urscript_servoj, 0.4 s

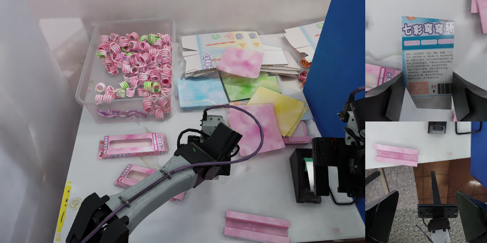R joints 13 86 110 -87 6 12, 274 -258 303, 47 0 -88, -2 -100 -1, 87. L joints -41 128 110 -38 -27 -30, 444 -1 92, 67 1 -74, -4 -100 -5, 64. Camera 6 -7 855, 61 9 -79, 5 -100 -7
servoj([0.2241, 1.4969, 1.9266, -1.5246, 0.1033, 0.2176]) # right
rq_move(0) # right
servoj([-0.7234, 2.2402, 1.9142, -0.6566, -0.4695, -0.5218]) # left
rq_move(66) # left

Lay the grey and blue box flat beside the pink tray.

servoj([-0.8222, 2.3341, 2.0735, -0.6287, -0.3828, -0.4196]) # left
rq_move(86) # left
